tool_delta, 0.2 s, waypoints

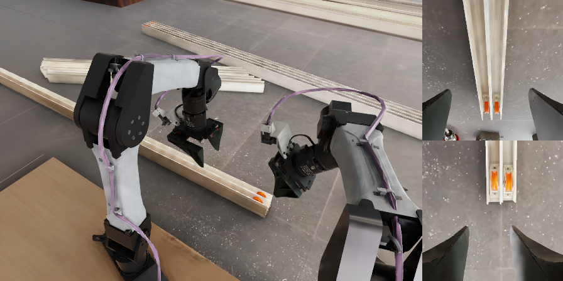R 164 518 400, -55 77 32, 53 4 84, 39. L -11 539 528, 0 100 -1, 54 0 84, 75. Camera 662, 0 68 74, 100 0 0

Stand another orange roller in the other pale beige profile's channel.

done
